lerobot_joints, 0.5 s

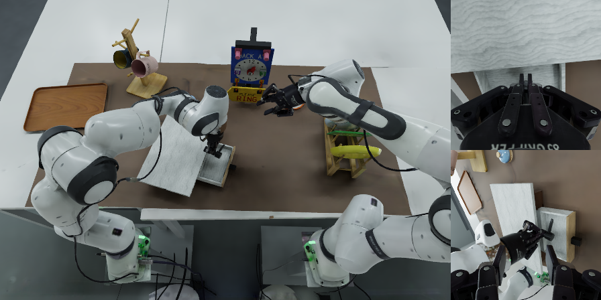R joints 63 -31 -39 -139 29 137 30, 431 -127 290, 8 72 -69, -34 -63 -70, 46. L joints -19 5 -33 -124 0 120 -110, 353 63 78, -15 7 -99, 89 -42 -17, 8. Camera -168 -4 1145, 44 1 -90, 2 -100 0
{"right_j1.pos": 62.8, "right_j2.pos": -31.0, "right_j3.pos": -38.8, "right_j4.pos": -138.5, "right_j5.pos": 28.7, "right_j6.pos": 137.1, "right_j7.pos": 29.8, "right_grip.pos": 53, "left_j1.pos": -18.7, "left_j2.pos": 5.0, "left_j3.pos": -32.9, "left_j4.pos": -124.1, "left_j5.pos": -0.4, "left_j6.pos": 119.9, "left_j7.pos": -110.2, "left_grip.pos": 9}

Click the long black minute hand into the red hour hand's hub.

{"right_j1.pos": 64.3, "right_j2.pos": -28.7, "right_j3.pos": -39.3, "right_j4.pos": -139.2, "right_j5.pos": 30.0, "right_j6.pos": 140.4, "right_j7.pos": 28.4, "right_grip.pos": 52, "left_j1.pos": -14.5, "left_j2.pos": 7.0, "left_j3.pos": -31.6, "left_j4.pos": -113.1, "left_j5.pos": -20.5, "left_j6.pos": 116.0, "left_j7.pos": -99.5, "left_grip.pos": 0}
